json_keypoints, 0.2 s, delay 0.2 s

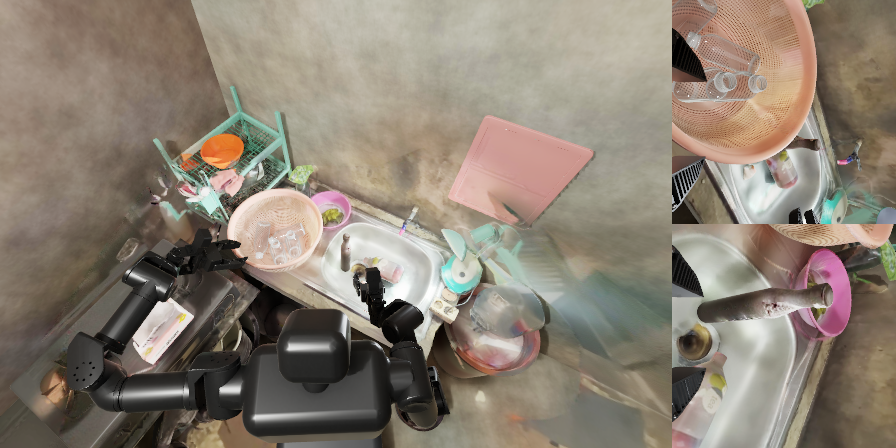R 423 -170 811, 81 10 -57, 11 -99 -1, 55. L 456 275 971, 41 -71 -57, -87 -49 0, 59. Camera -119 -47 2046, 54 -1 -84, -3 -100 -1
{"right": {"points": [325.5, -181.6, 879.5, 418.8, -132.6, 811.0, 427.2, -207.3, 810.1]}, "left": {"points": [406.8, 360.2, 1039.3, 421.3, 255.0, 970.9, 490.1, 294.2, 971.1]}}

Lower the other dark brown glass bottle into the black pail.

{"right": {"points": [417.8, -133.8, 926.3, 508.8, -82.6, 856.0, 519.2, -157.9, 855.8]}, "left": {"points": [406.8, 360.4, 1039.3, 421.2, 255.1, 970.9, 490.2, 294.3, 971.1]}}
